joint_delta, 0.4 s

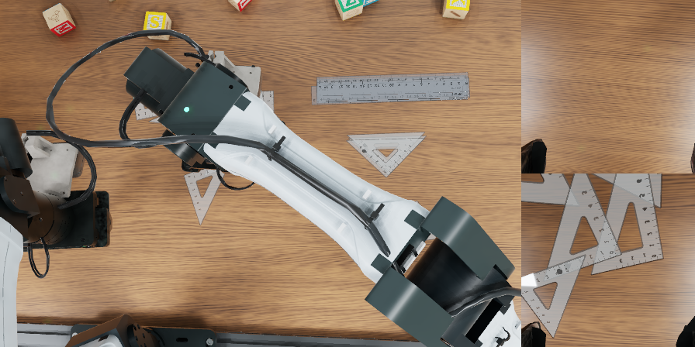R joints 55 131 115 -74 0 57, 263 117 91, 0 2 -100, -5 -100 -2, 72. L joints 24 72 44 -61 -1 19, 167 326 84, -1 2 -100, 9 -100 -2, 73. Camera 139 2 851, 13 11 -99, 3 -99 -11

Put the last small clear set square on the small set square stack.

R577660777384518786501 L526485497497513521501
